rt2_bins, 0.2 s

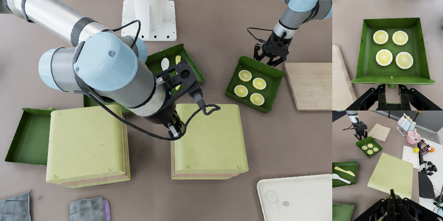R 660 76 288, 1 45 -89, 95 27 16, 0. L 295 499 22, 18 -10 -98, -50 -86 0, 34. Camera 850 8 806, -41 6 -91, 5 100 4

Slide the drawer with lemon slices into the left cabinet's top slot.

0 128 128 128 128 128 128 255 128 128 129 128 128 128 255
